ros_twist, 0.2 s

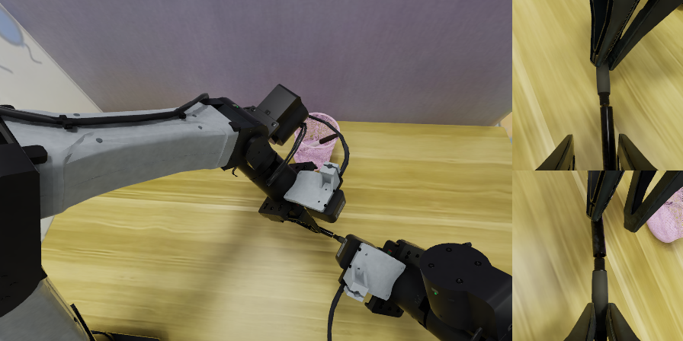R 190 -128 81, 62 47 -63, 78 -37 50, 9. L 234 -64 90, -30 -66 -69, -90 44 -4, 29. Camera 59 -5 550, 49 10 -86, 10 -99 -6

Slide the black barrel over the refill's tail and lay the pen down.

right_twist: {linear: {x: -0.010, y: 0.008, z: -0.007}, angular: {x: 0.03, y: -0.01, z: 0.05}}
right_gripper: {position: 0.004}
left_twist: {linear: {x: 0.022, y: 0.019, z: 0.074}, angular: {x: -0.09, y: -0.10, z: 0.00}}
left_gripper: {position: 0.030}
